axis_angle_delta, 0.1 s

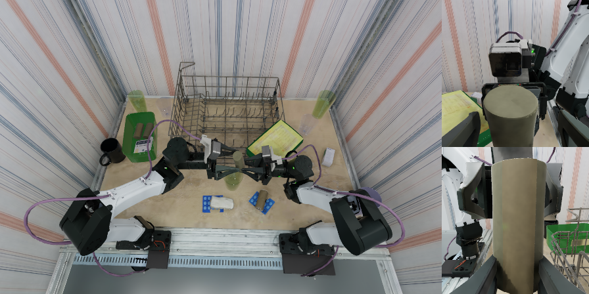R 198 -51 261, -1 99 13, 100 1 -2, 29. L 194 -27 307, 0 -100 3, -100 0 3, 62. Camera -165 10 952, 54 1 -84, 2 -100 0

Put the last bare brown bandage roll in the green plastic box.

right position: 0.0 0.0 0.0; gripper: 1.9
left position: 0.4 -0.2 0.4; rotation: -0.55 -0.69 0.46 0.9; gripper: 2.2
